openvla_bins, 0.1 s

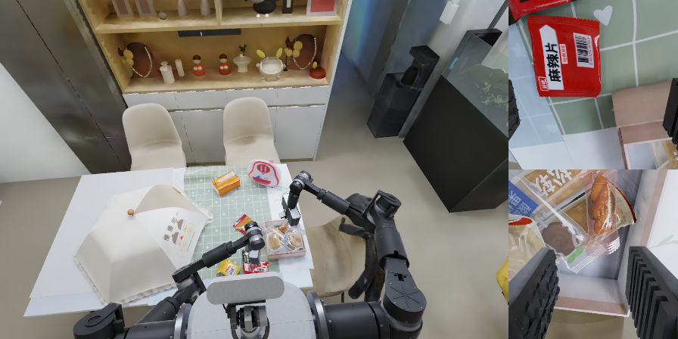R 176 264 1345, -2 65 76, -26 -74 62, 31. L 20 420 1265, 11 65 75, 12 -76 64, 66. Camera 1342, -2 -64 -77

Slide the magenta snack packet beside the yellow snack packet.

128 128 128 128 128 128 97 128 128 128 128 128 128 192
